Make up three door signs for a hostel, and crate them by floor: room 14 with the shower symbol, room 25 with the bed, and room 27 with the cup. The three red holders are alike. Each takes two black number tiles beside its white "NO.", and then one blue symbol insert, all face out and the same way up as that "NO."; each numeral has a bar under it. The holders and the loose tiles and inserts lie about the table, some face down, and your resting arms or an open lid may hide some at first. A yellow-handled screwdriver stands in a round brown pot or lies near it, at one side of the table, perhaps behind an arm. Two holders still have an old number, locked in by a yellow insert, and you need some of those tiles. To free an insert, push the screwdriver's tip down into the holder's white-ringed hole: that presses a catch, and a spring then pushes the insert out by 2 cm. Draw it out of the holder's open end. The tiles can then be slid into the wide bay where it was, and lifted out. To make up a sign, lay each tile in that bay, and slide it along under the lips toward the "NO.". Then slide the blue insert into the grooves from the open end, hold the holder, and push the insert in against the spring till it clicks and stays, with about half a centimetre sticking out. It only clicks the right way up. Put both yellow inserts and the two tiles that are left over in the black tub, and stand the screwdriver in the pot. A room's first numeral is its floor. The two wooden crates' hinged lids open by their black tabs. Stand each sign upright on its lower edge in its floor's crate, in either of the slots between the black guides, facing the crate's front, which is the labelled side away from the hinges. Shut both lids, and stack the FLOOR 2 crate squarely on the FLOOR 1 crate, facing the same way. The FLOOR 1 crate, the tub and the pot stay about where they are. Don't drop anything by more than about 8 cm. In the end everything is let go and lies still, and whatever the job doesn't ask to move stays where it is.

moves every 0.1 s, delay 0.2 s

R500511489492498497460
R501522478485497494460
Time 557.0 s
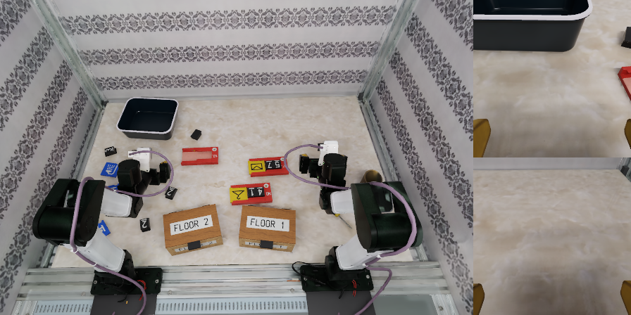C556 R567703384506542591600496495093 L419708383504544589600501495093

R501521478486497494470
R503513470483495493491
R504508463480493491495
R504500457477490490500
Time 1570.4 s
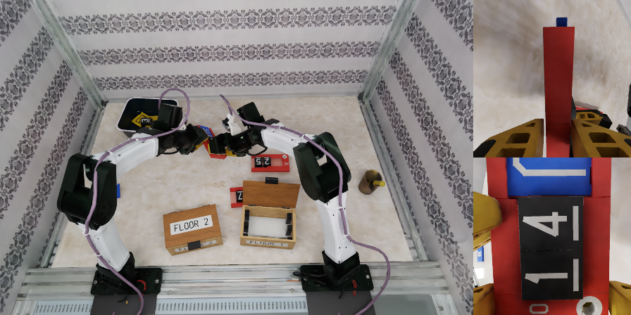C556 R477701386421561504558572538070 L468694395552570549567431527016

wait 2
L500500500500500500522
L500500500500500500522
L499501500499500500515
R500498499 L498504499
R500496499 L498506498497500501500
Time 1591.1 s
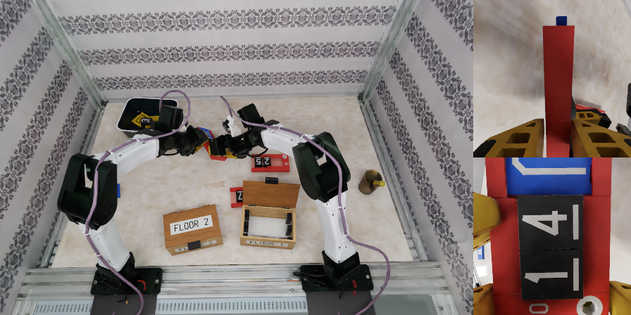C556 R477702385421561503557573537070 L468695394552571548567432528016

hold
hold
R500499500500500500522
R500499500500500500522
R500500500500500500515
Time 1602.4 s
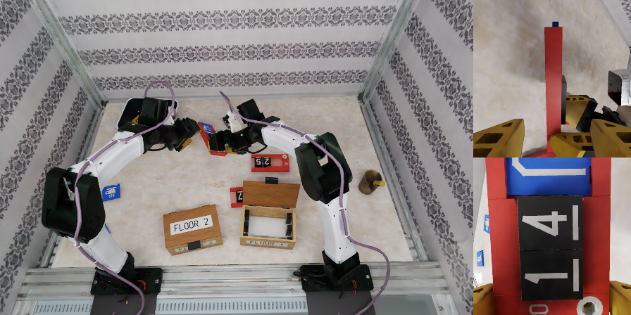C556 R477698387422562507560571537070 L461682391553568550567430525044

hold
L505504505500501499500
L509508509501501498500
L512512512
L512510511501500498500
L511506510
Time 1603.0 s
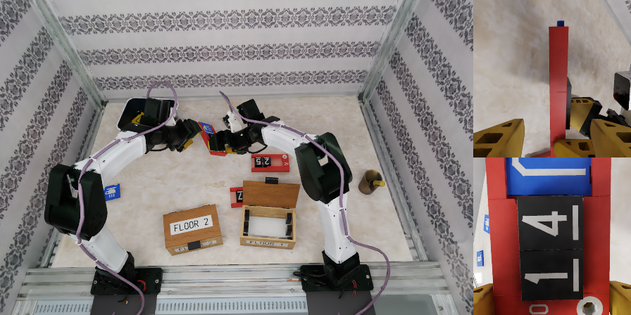C556 R477698387422562507560571537070 L463686393553569549567430525044

L509504509500500499500
L506501507
L505499507
L505495508
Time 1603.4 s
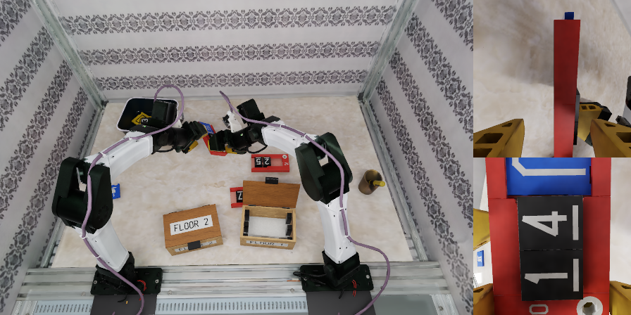C556 R477698387422562507560571537070 L466691394554570547567431526044

L506495509503500498500
L507497510
L506497509502500499500
L505494508
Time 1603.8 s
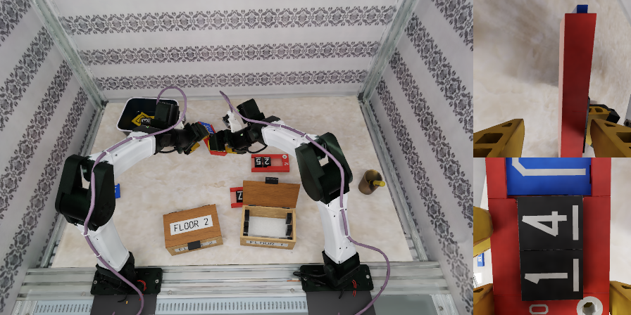C556 R477698387422562507560571537070 L467692394554570547567431526044

L503491507
L502488507503499499500
L502488507503499498500
L502488507502499498500
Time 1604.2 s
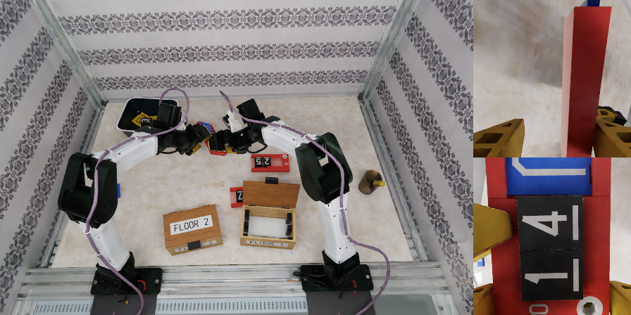C556 R477698387422562507560571537070 L468694394554571546568431526044

L502489507
L502491505
L500497502
hold
L499502499
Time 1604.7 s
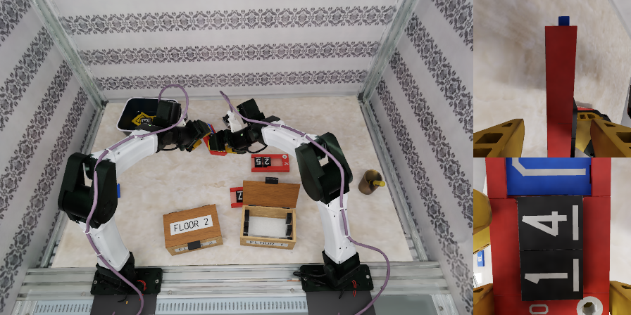C556 R477698387422562507560571537070 L468691397555569548566430525044

L499502499
L499502499
L499502499
L499502500
L499502499
L499502500
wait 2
L499500499500500501464
L499500499500500501464
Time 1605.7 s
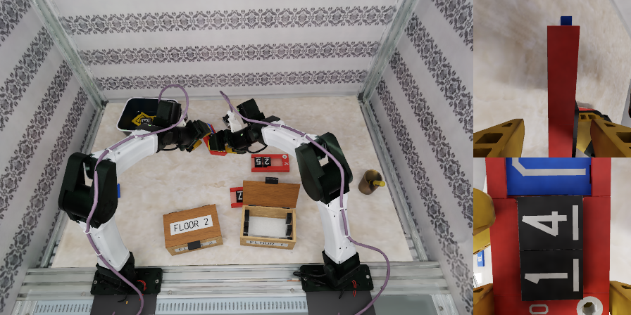C556 R477698387422562507560571537070 L468691397555569548566430525044

L499500499500500500481
L499501499500500501493
L499501499500500501493
L499501499500500501493
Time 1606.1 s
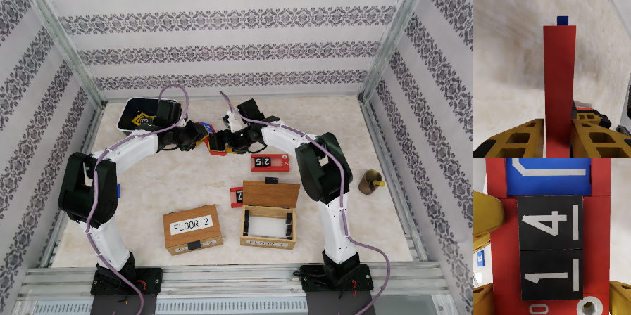C556 R477698387422562507560571537070 L469691397555568548566429525016

L499501499
hold
R500500500500500500522
R500500500500500500522 L499501499
R500501499500500500515
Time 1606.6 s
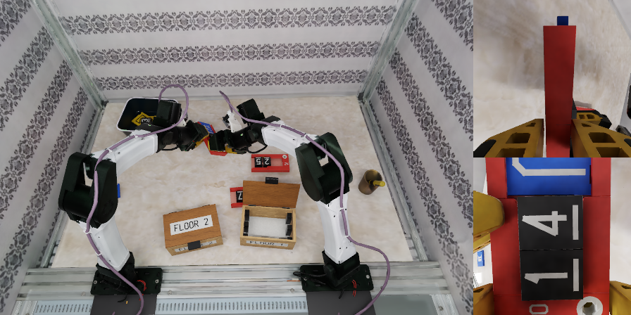C556 R477698387422562507560571537075 L468691396554569548566430526016

R501505498 L502497500
R502510498 L503496501502502498490
R503511497497500498500 L503496501502502498490
R511508494496499498500 L503496501502502498490
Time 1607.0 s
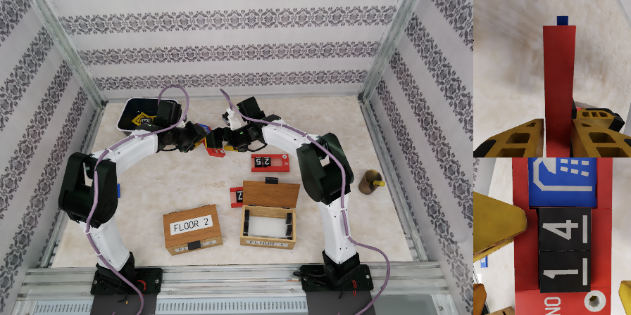C556 R477695388421561509559571539091 L467692396552571548568432528016

R519504491495499497500 L503496501502502498490
R528497489495498497500 L503496501
R533492488494499496500 L503496501
R532491486494499496500 L503497500
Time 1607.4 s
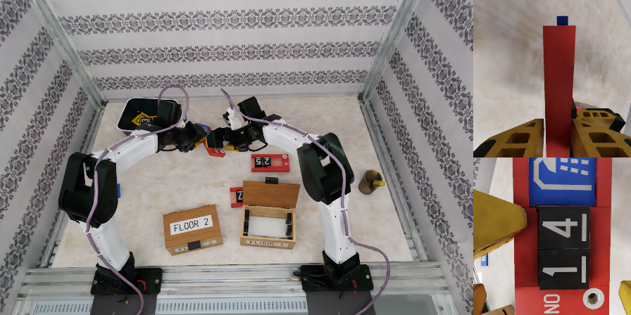C556 R478695388421561508558571539091 L467692396552571548568432527016

R524497485494499496500 L502498500
R519501487494499497500
R516504490493500497500
R515506491493500497500
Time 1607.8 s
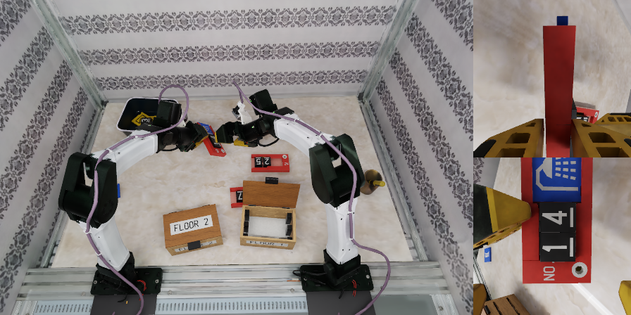C556 R486688388421561509559571539091 L468692396554569548567430525016

R509508492494500497500
R502508491495499498500
R497509491496499498500
R496510492496499498500
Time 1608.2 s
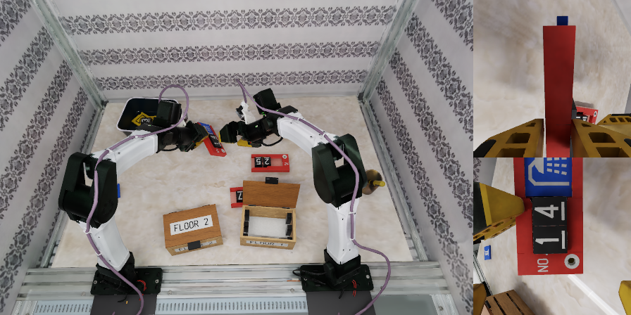C556 R489688388422562508560571537091 L468692396554569548567430525016

R494511492496499498500
R493512493496499498500
R494512493497499498500
R496512495497500498500
R498512496496501498500
R498512496496501498500
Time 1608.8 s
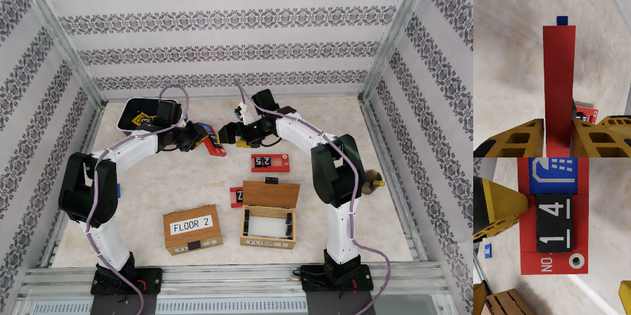C556 R487688387422562507559571538091 L468692396554569548567430525016

R498512496496501498500
R498512496497500498500
R499512496497500498500
R500512497497500498500
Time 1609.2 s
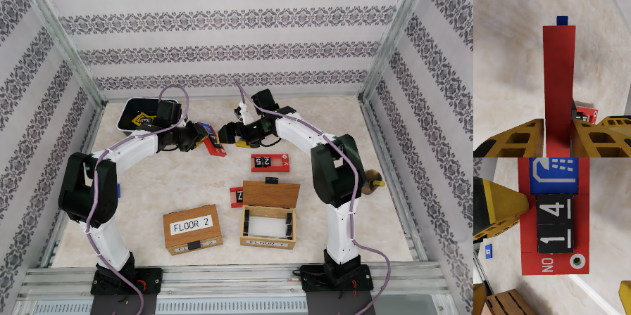C556 R487688387422562507559571537091 L468692396554569548567430525016

R501511498497501498500
R502511499498501498500
R502510499
R501508501
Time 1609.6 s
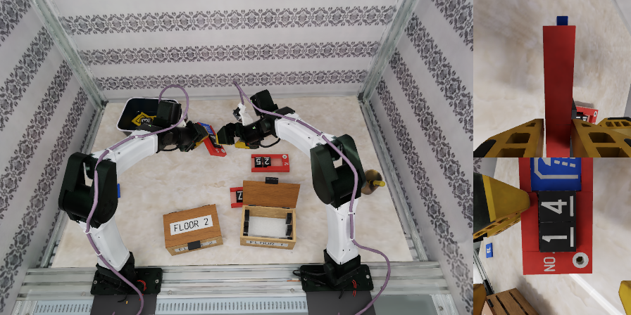C556 R487689386422562506560571536091 L468692396554569548567430525016

R500505502
R500504502
R500503501
R500502501
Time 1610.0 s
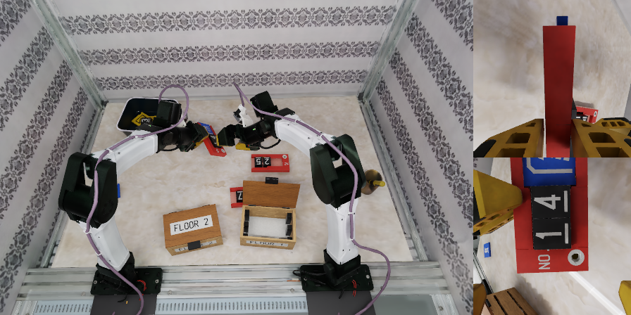C556 R487690386422563506560571536091 L468692396554569548567430525016

hold
hold
hold
hold
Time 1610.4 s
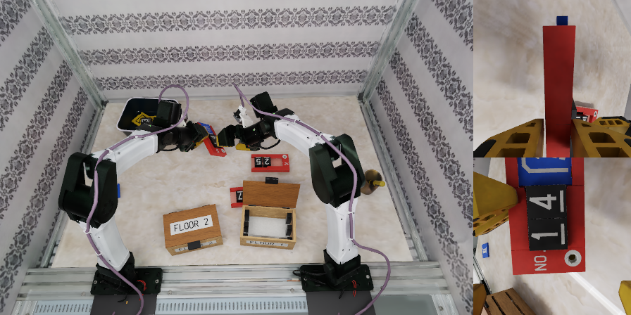C556 R487691386423563506561571535091 L468692396554569548567430525016

hold
R492501504501500502500
R485504507503500503500
R481508506502500503500
R481508504
R485506504
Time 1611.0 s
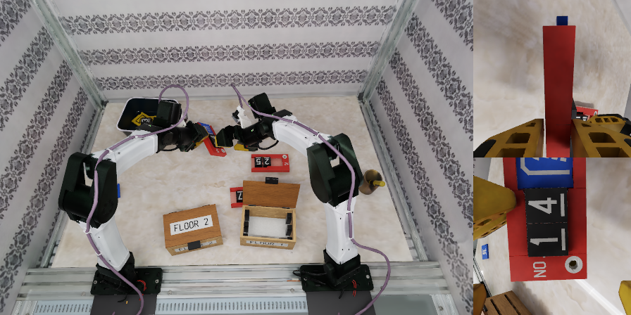C556 R484694387422562506560571536091 L468692396554569548567430525016

R489504504
R493502504
R495502503
R495503502501500500500
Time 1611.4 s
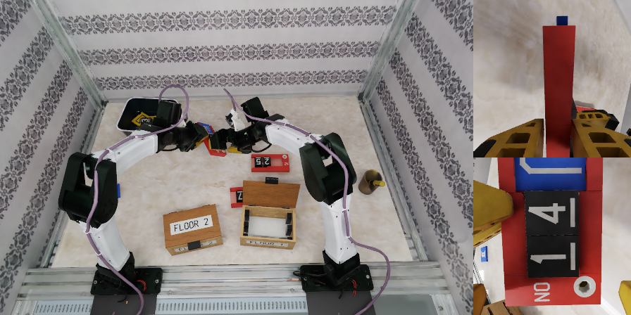C556 R480696387421562506559572537091 L468692396554569548567430525016

R494506501
R494508500
R494505501500500500500
R496501502
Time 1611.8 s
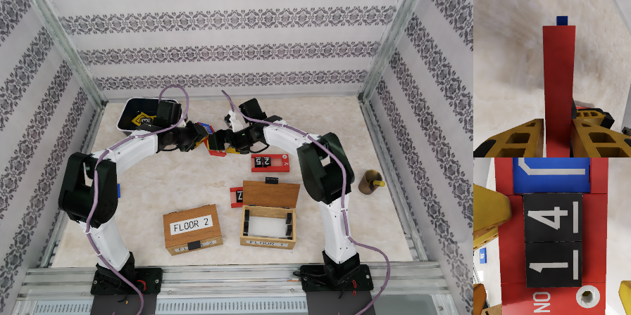C556 R478698386422562506559571537091 L468692396554569548567430525016

R499500502
R499498503
R499497503
R500498503
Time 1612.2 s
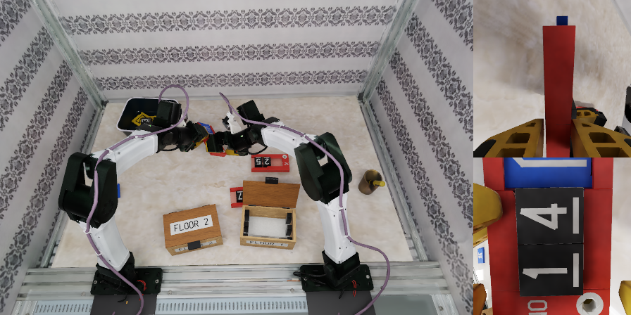C556 R477699386422562506559572537091 L468692396554569548567430525016

R500498503
R500498502
R500498502
R500498502
R500498501
R500498501
R500498501
R500498501
R500498501
R500498501
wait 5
R500500500500500500469
R500500500500500500469
R500500500500500500484
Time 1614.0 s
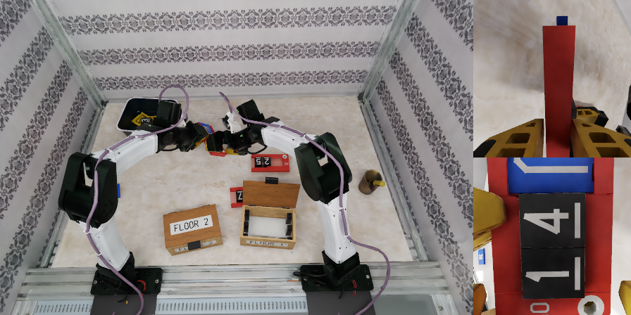C556 R477698387421562506559572537083 L468692396554569548567430525016

R500499500500500500490
R500499500500500500490
R500499500500500500490
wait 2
L500500500500499500522
L500500500500499500522
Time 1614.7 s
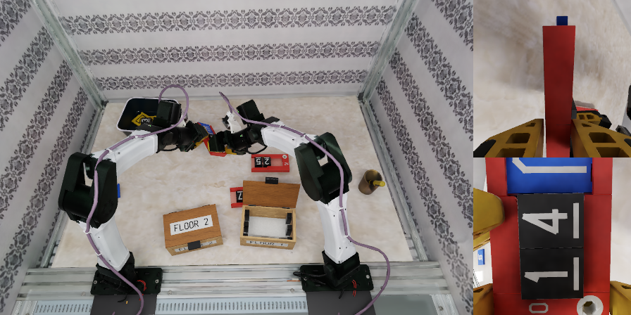C556 R477699387422562506559571537070 L468692396554569548567430525016

L500500500500499500517
hold
L499503500
L499503500
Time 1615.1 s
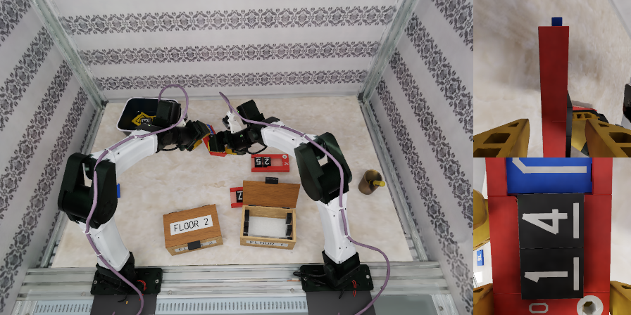C556 R477699387422562507560571537070 L468691396555568548567430524037

L493500494497500501500
L486497487496500502500
L480489481496500502500
L477484477496500502500
L478484478496501502500
L485493481495502502500
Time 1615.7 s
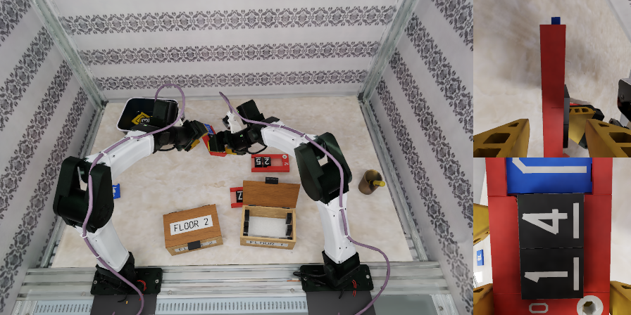C556 R477699387422562507560571537070 L466687394554568549566430525037

L489498485496502502507
L491500489497502502507
L491498492498501501500
L493499493
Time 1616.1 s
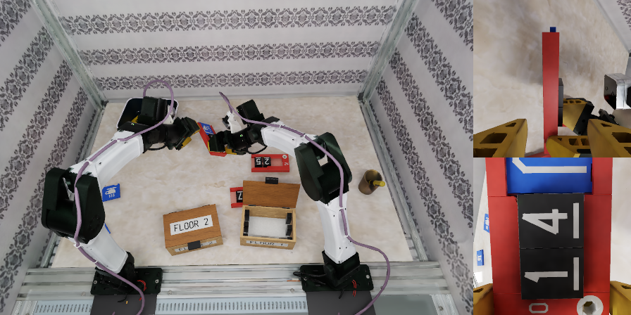C556 R477699387422562507560571537070 L461681392552568551566430526041

L498504494498502501500
L502510495497503501500
L504513496496503501500
L506514497497503501500
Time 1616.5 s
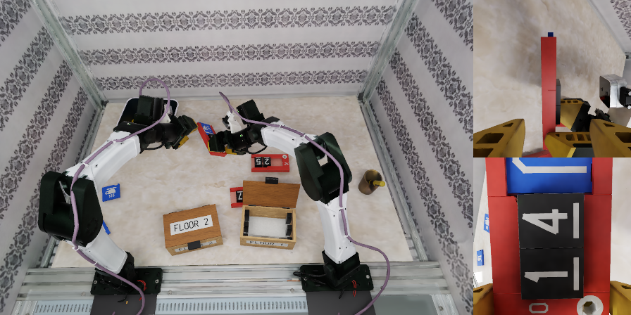C556 R477699387422562507560571537070 L459679391552567553566429525043

L508515499497503501500
L507516500497503501500
L506515500497503501500
L506515500497503501500
L506515500497503501500
L506515500497503501500
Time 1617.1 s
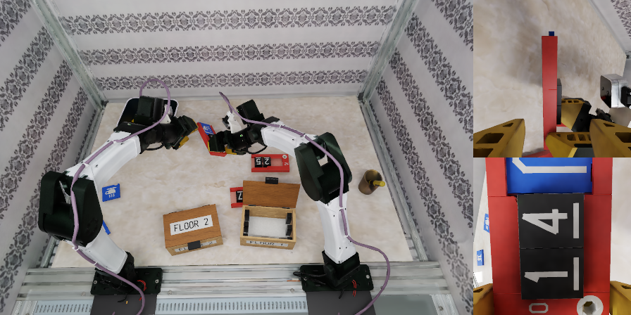C556 R477699387422562507560571537070 L459679391552567553566429525043

L506515499496503501500
L505514499497503501500
L504508499498502501500
L502502499
L502500499
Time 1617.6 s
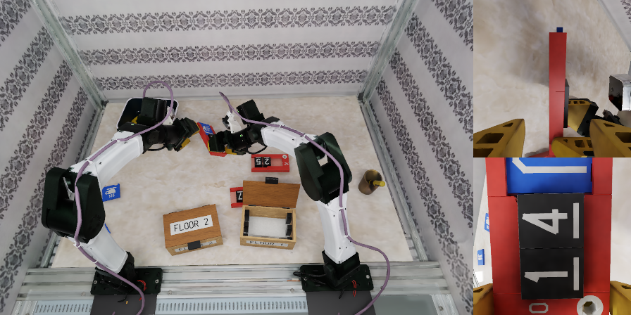C556 R477699387422562506560571537070 L460683392552569550567431527043

hold
hold
L506503503500501499500
L511506508500502497500
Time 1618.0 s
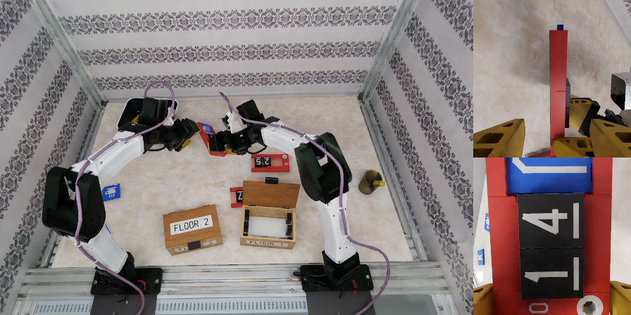C556 R477699387422562506560571537070 L461683391552569550567431526043

L514510510500502497500
L514508512501501497500
L512503512502501498500
L510498512503500497500
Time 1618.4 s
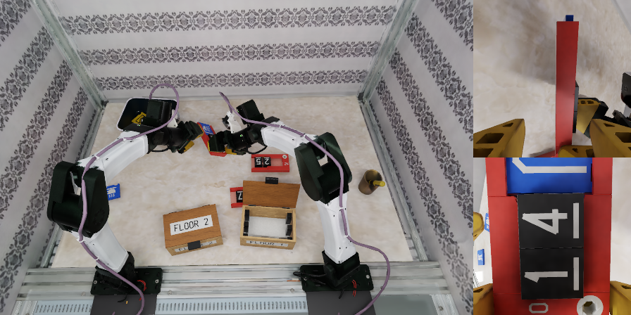C556 R477699387422562506560571537070 L463689392553571546568432526043

L507495511503499497500
L507493511503499497500
L507493510503499498500
L508496510502499498500
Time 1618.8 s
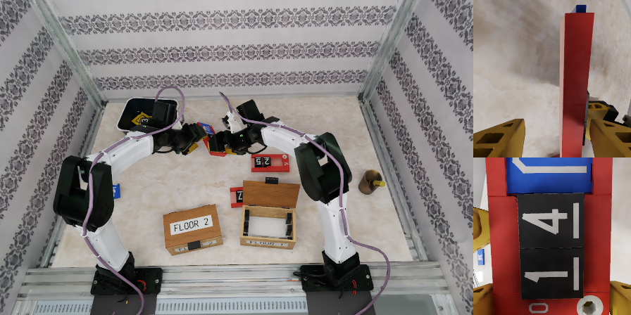C556 R477699387422562506560571537070 L465692393554571545568431525043

L507496511502498498500
L506494511502498498500
L504490511502497498500
L503488510503497498500
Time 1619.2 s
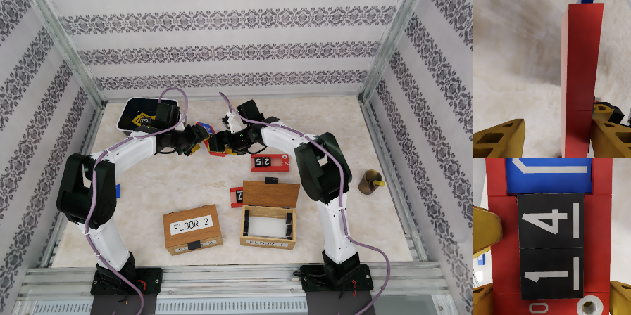C556 R477699387422562506560571537070 L467694393555571544569432525043

L502488510503497498500
L501489509502497498500
L501489509502497498500
L501491508502497498500
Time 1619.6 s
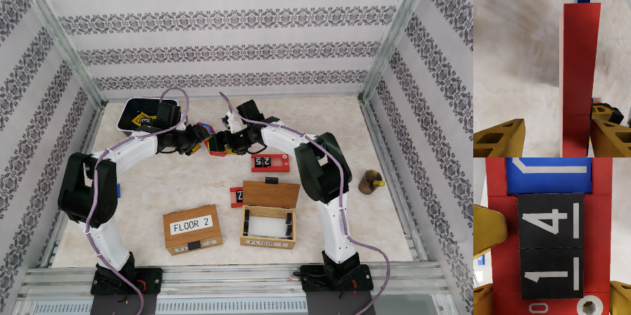C556 R477699387422562506560571537070 L468694394555571544569432525043

L500495505
L499499502
L498500501
L498500501
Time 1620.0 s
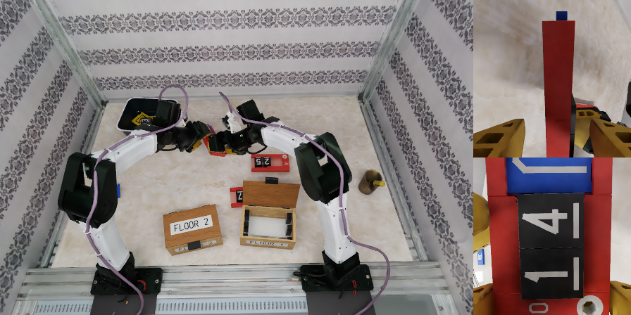C556 R477699387422562506560571537070 L468691396556569546567430525043

hold
hold
hold
L499500500500500501465
L499500500500500501465
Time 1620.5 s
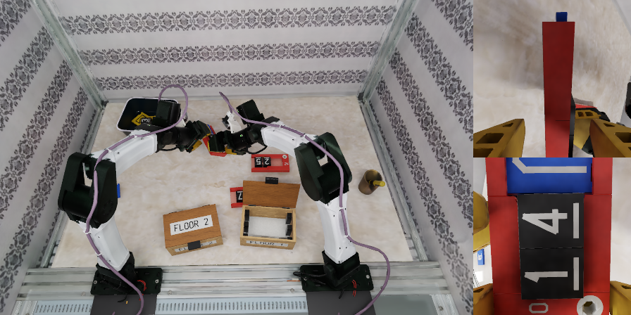C556 R477699387422562506560571537070 L468691396556569547566429525043

L499500500500500501482
L500500500500500500493
L500500500500500500493
L500500500500500500493
